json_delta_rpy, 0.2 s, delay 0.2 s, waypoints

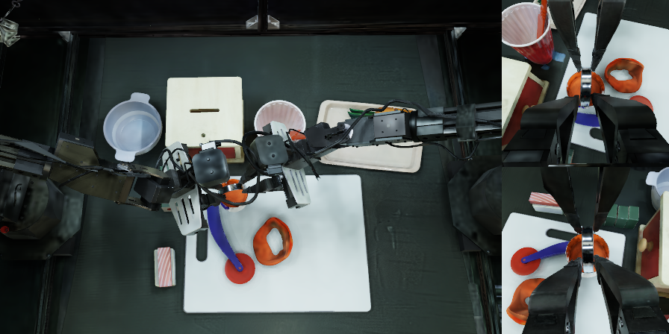R 11 38 146, -21 77 -60, 96 27 0, 12. L -1 85 148, 16 -62 -77, -97 -26 0, 12. Camera -238 29 991, 32 0 -95, -1 -100 0

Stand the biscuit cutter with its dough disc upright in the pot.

{"right": {"position": {"x": 2.0, "y": 0.0, "z": 0.0}, "rotation": {"roll": 0.1, "pitch": 0.0, "yaw": -0.3}, "grip": 0.42}, "left": {"position": {"x": 0.1, "y": 15.0, "z": 0.0}, "rotation": {"roll": 0.3, "pitch": -0.1, "yaw": 0.0}, "grip": 0.00}}
